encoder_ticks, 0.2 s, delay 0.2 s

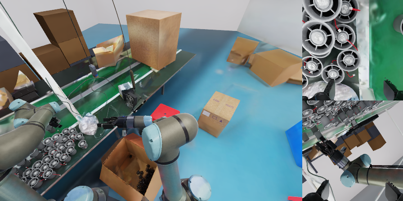R joints 110 -65 118 -233 -26 35, 364 231 336, 8 100 0, -82 7 57, 87. L joints 118 -69 94 -119 -105 74, 518 659 146, 18 -19 -97, 72 70 0, 77. Camera -89 -65 970, 69 -4 -72, -8 -100 -2
3303,1309,3396,-601,1753,2445,87,3391,1266,3113,695,857,2893,77

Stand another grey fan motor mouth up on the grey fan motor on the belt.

3303,1309,3396,-601,1753,2445,88,3377,1239,3164,671,857,2894,76
